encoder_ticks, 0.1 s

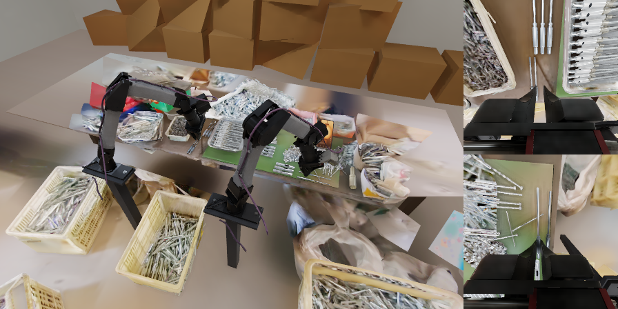R joints -37 105 65 -33 21 48, 269 -557 23, 0 -46 -89, -100 -3 1, 8. L joints -49 116 89 -46 -15 -48, 294 -4 52, 38 -4 -92, 1 -100 5, 16. Camera -500 -481 839, 66 25 -71, 35 -94 0
1631,3238,2788,1671,2293,2593,8,1486,3370,3063,1521,1875,1502,16

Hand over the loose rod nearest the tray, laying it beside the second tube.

1631,3239,2788,1672,2293,2593,21,1486,3379,3059,1522,1876,1502,14
